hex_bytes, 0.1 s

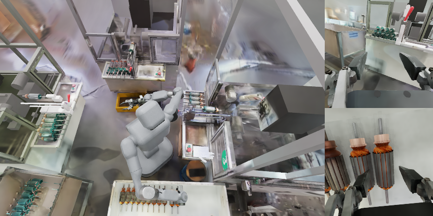R 153 1777 21, -1 100 0, 100 1 -2, 62. L -434 1449 861, -93 0 -36, -36 -12 93, 65. Camera 1852, 0 86 50, 100 0 0

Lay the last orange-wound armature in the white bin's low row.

7F77FD7B38008008004C78008008008008008003FD
